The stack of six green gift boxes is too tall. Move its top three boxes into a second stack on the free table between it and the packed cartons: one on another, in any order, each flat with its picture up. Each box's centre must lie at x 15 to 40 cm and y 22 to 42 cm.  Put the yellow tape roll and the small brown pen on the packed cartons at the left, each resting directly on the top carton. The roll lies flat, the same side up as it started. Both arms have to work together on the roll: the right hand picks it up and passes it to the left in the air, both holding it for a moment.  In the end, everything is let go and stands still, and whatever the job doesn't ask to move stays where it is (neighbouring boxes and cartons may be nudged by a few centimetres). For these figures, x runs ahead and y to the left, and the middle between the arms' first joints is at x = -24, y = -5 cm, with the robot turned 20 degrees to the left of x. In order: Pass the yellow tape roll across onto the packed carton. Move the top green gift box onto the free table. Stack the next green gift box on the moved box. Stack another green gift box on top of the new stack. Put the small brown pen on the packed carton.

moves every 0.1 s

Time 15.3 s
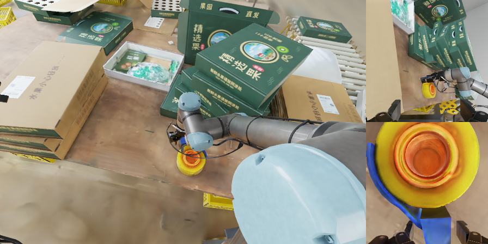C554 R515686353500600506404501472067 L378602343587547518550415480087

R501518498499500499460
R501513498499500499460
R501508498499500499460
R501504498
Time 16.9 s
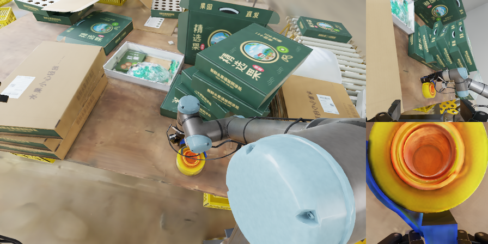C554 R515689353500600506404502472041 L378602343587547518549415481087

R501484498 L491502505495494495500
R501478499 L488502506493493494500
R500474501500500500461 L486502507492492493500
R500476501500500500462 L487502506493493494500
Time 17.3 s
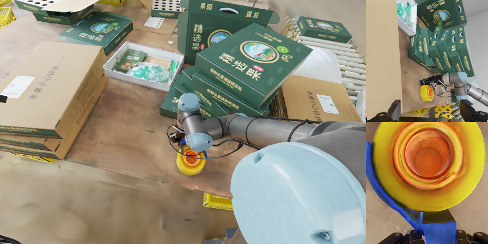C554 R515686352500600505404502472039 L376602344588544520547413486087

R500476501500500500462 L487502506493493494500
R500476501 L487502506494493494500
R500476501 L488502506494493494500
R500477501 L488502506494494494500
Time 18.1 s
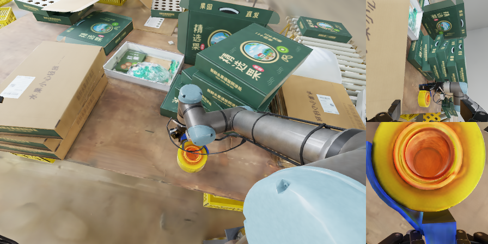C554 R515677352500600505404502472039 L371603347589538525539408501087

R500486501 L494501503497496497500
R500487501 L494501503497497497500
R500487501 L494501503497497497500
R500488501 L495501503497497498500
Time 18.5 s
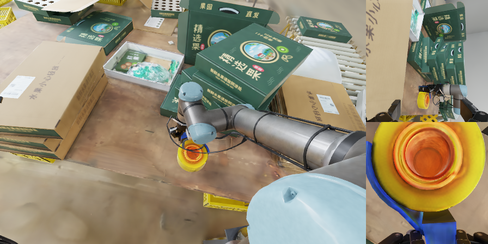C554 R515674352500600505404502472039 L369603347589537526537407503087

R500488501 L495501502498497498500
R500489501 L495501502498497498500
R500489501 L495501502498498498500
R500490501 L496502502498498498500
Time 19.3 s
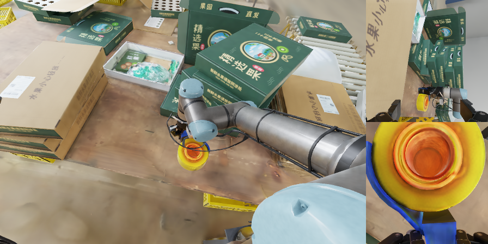C554 R515671352500600505404502472039 L368604348589535528535406508087

R500493501 L497500501499499499500
R500493501 L497500501
R500493501 L497500501498498499500
R500493501 L497501502
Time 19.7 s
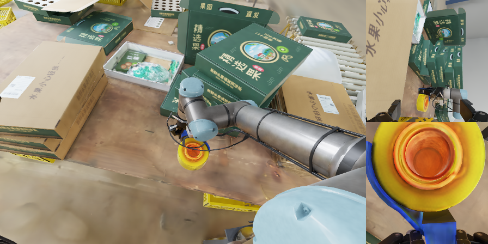C554 R515670352500600505404502472039 L367604349589535528534406509087

R500493501 L497501502
R500492501 L497501502499498499500
R500492501 L497501501
R500493501 L497501501
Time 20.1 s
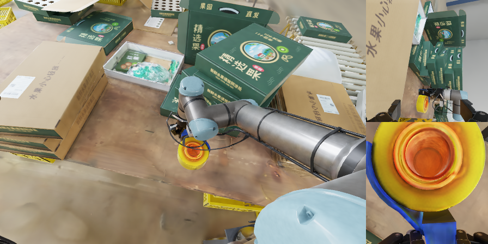C554 R515669352500600505404502472039 L367603349589535529534406510087

R500494501 L498502501
R500495500 L499502500
R500496500
R500497500
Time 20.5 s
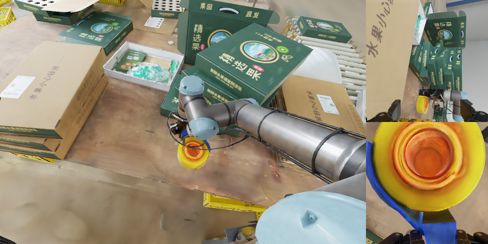C554 R515668352500600505404502472039 L366604349589535530533406510087

R500498500
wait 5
R499500501
R495498504500502501490
R490495508500505501490
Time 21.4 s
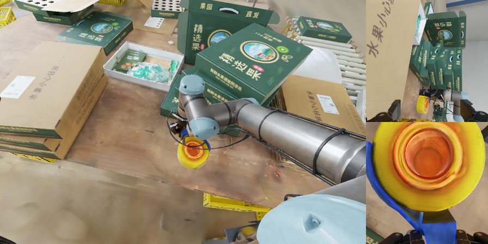C554 R515667353500600505404502472039 L366604349589534530533406511087

R482492512500509502490
R474488517500512503490
R466485522499516504490
R457481525499519505490
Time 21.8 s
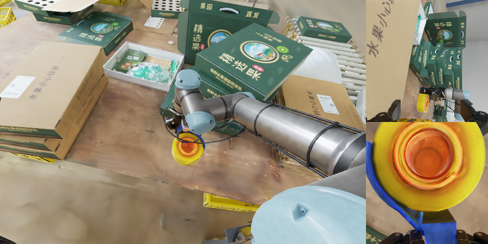C554 R509664357498600506402499481039 L366604349589534530533406511087

R450478528498522506490
R442474530498525507490
R436472531497527508490
R429469531496529508490
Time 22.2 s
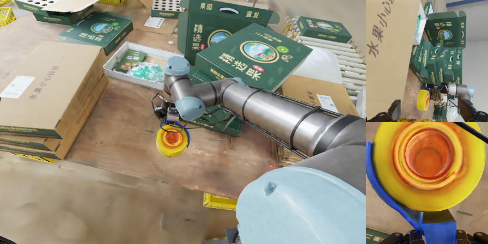C554 R496658364494600505400494501039 L366604349589534530533406511087

R424468529495531508490
R419466527494533508490
R415465524493535508490
R412464520492536508490
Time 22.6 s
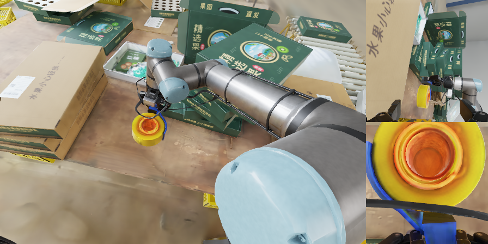C554 R478650371488599503405488528039 L366604349589534530533406511087

R410464515491536508490
R409465511490536508490
R408465506490536508490
R409466501489536507490
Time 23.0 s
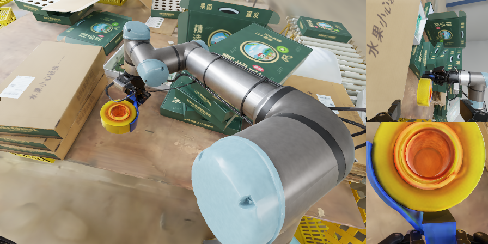C554 R456641375482598500418485556039 L366604349589534530533406510087

R411467496488535506490
R414469491487534506490
R417471487487533505490
R422473484487531504490
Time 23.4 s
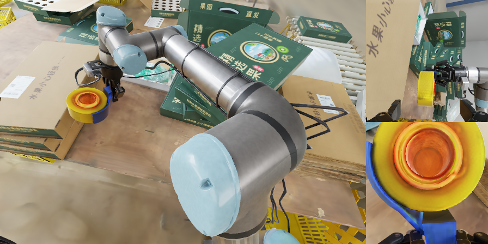C554 R436633373477597497438488578039 L366604349589534530533406510087

R427475481487529504490
R433477480488527503490
R439479479489525503490
R446482479489523502490
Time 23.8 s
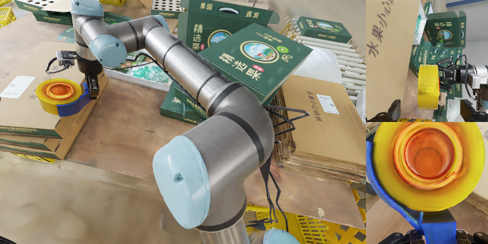C554 R419627369473596493458495591039 L366604349589535530533406510087

R453485480490520502490
R461488482491516501490
R469491484493513501490
R478494488495509500490
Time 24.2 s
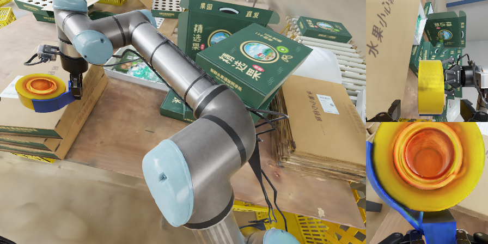C554 R410624365470595490472501596039 L366604349589535530533406510087

R486496492497506500490
R492498495498503500490
R495500497
R497501498
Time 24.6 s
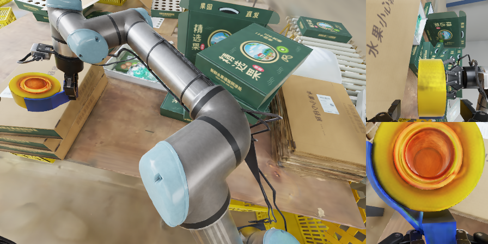C554 R407623364470595490476503597039 L366604349589534530533406510087

R498501499
hold
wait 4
L504502502
L509503504
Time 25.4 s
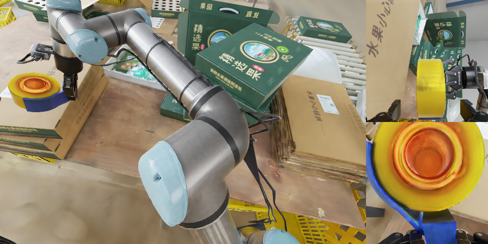C554 R407623363470595489476503597039 L366604349589534530533406510087

L513505505
L512505504
L513506504
L512506504
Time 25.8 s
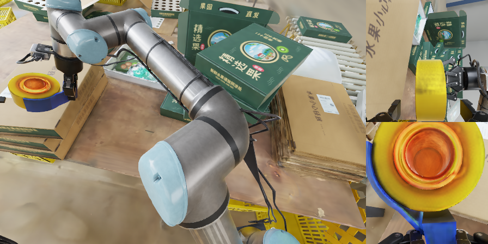C554 R407623363470595489476503597039 L369605350589535530533406510087

L512506504
L512505503
L511505503
L511505503
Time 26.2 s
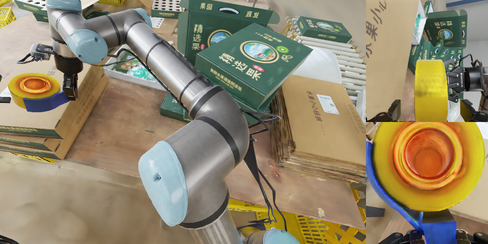C554 R407623363470595489476503597039 L372606351589535530533406510087

L510504503
L509504503
L508504502
L507503502
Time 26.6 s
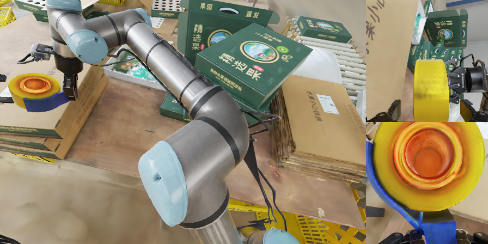C554 R407623363470595489476503597039 L374607352589535530533406510087

L507503502
L505502501
L505502501
L504502501
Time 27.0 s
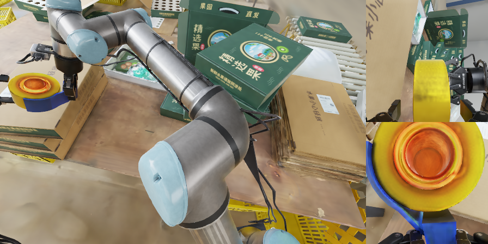C554 R407623363470595489476503597039 L375607352589535530533406510087

L504503501
L504503501
L504503501
L504502501499500500500
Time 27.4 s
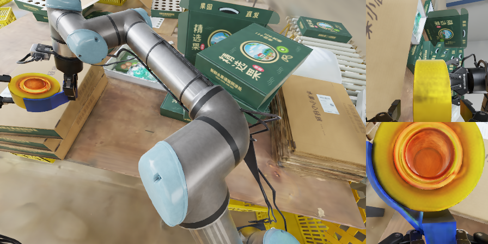C554 R407623363470595489476503597039 L376608353589535530533406510087

L504502501
L504502501
L503502500
L503502500
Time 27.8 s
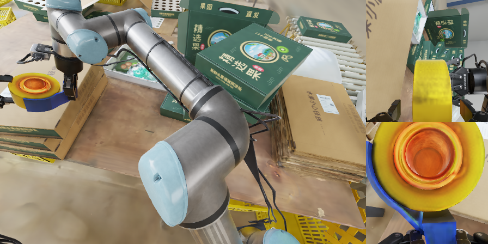C554 R407623363470595489476503597039 L377608353589535530533406511087

L504502500
L504502501
L504502501
L503502501500500500460
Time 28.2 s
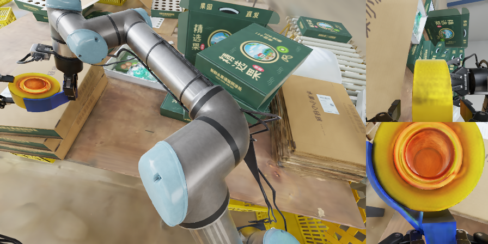C554 R407623363470595489476503597039 L378608353589535530533406511087

L502501500500500500460
L501501500500500500460
hold
L501501500499500500460
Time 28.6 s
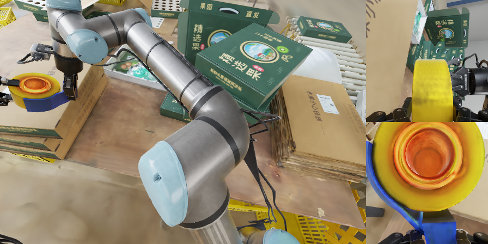C554 R407623363470595489476503597039 L378608353589535530533406511056

L501501500499500500460
L501501500499500500460
L500501499500500500460
L500501499500500500460
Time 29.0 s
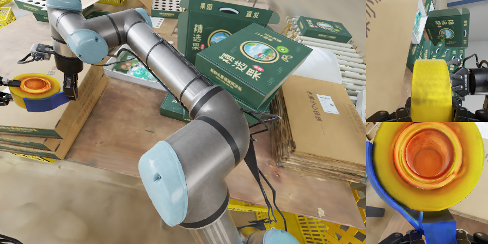C554 R407623363470595489476503597039 L378609353589535530533406511054

hold
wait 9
R499500500500500500520
R499500500500500500520
R499500500500500500520
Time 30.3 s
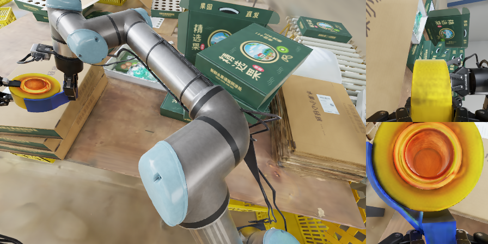C554 R407623363470595489476503597041 L379609353589535530533406511054

R499500500500500500520
R500501500500500500514
hold
R500502500
R500502499
R500502499
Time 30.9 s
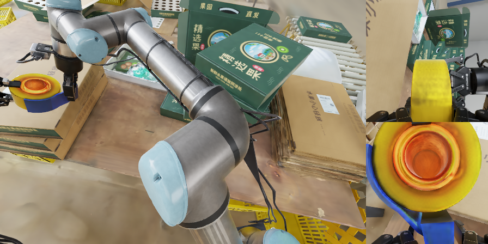C554 R407623364470595489476503597058 L379609353589535530533406511054

hold
hold
hold
R503494501
R505488502
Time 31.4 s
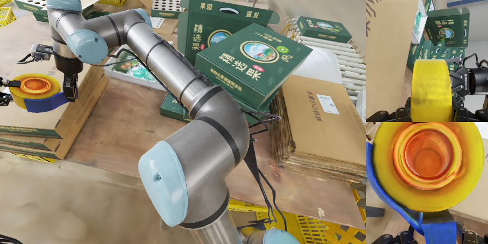C554 R407623363470595489476504597058 L378609353589535530533406511054

R507483503
R509478504
R509479504 L495501502
R509482503 L489503504500500499490
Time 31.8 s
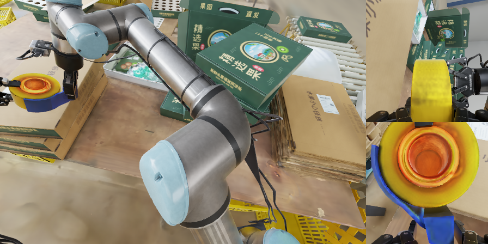C554 R408620364470595489476504597058 L378609353589535530533406511054

R508484502 L484504505
R508486502 L480505506501500498490
R508487502 L478506507
R508488502 L478506507501500497490
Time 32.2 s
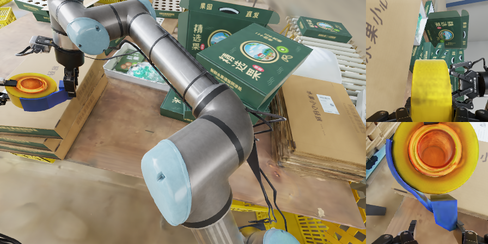C554 R410617364470595489476504597058 L374610355589534530532406511054

R508488502 L477506507
R507490502 L481505506
R507490502 L481505506501500498490
R507490501 L481505506501500498490
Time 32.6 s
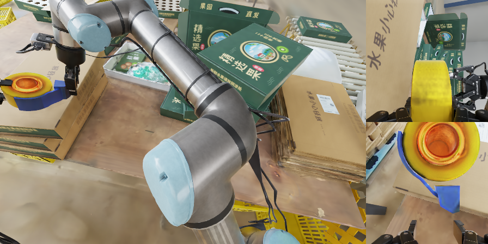C554 R411615364470595489476504597058 L369611356590532530530405510054

R507489501 L479506506501500497490
R508489501 L478507507
R508489501 L478507507
R508489501 L478507507501500497490
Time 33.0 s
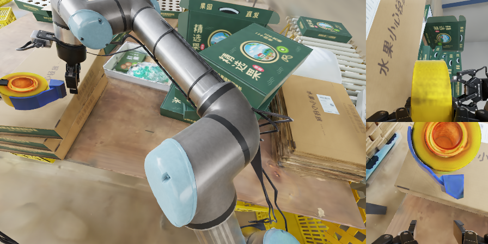C554 R413613364470595489476503597058 L364613358591530530528404510054

R508489501 L478507507
R507491501 L483506505
R509490501 L483507505
R512489501 L483509505501500498490
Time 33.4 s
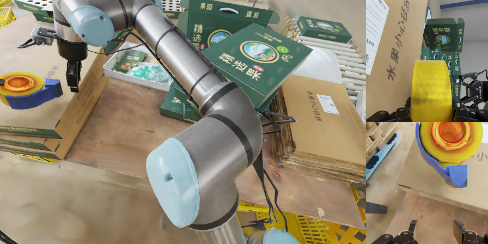C554 R414611364470595489476503597058 L359614360591528531526404509054

R514488500 L482511505
R515488500 L483511505
R517488499 L487509504
R520489498 L491507503
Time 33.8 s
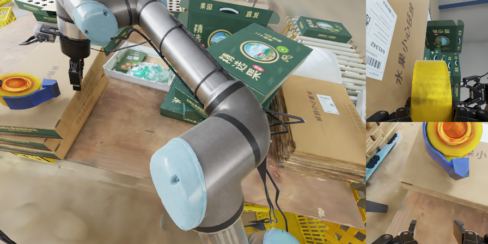C554 R418609364470595489476503597058 L355616361591527531525404508054

R522489498 L495506502
R518491498 L497504501
R519491498500500500530 L499504500
R519491498500500500530 L499504500
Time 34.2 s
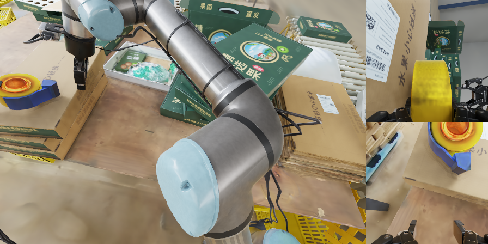C554 R422607363470595489476504597059 L354617361591526531525404508054

R521490498500500500530 L500504499
R518492498501500500529 L500503499
R514494499501500500514 L500503499500501499534
R509495500 L500503499500501499534
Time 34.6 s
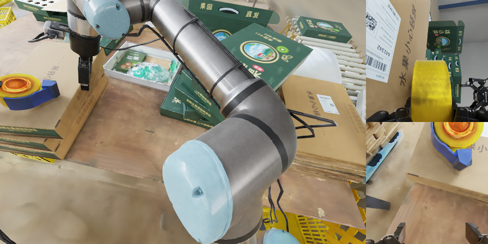C554 R426605362470595489476504597088 L354618361591526531525403508054

R505497501 L500502499500500499534
R503497501 L500501500500500500534
R502498501 L500500500500500500528
R501499501 L500500500500500500513
